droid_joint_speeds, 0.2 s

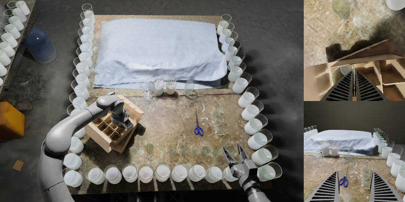R joints -128 -19 58 -143 47 -34 23, 390 -453 266, 91 9 -40, 10 -100 1, 77. L joints -34 29 127 -77 -16 -9 -61, 568 133 138, 3 -4 -100, -65 76 -5, 3. Camera 76 -12 1361, 48 -2 -88, -2 -100 1

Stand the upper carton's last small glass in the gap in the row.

[0.00, 0.00, 0.00, 0.00, 0.00, 0.00, 0.00, 0.35, 0.03, -0.04, -0.01, 0.13, -0.02, -0.09, -0.04, 1.00]
